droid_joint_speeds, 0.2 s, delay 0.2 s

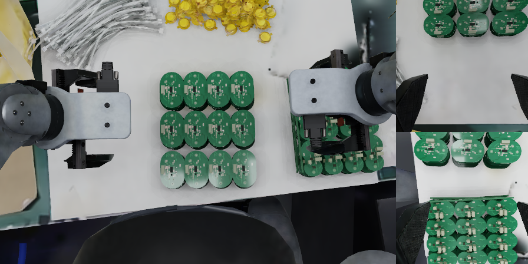R joints -68 -93 70 -30 44 28 50, 206 -150 116, 1 42 -91, 100 -3 0, 81. L joints -81 87 -77 -40 -46 40 -39, 211 102 119, 9 -42 -90, -99 4 -12, 80. Camera 100 -2 726, 15 -1 -99, -6 -100 0

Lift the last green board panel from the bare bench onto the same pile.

done
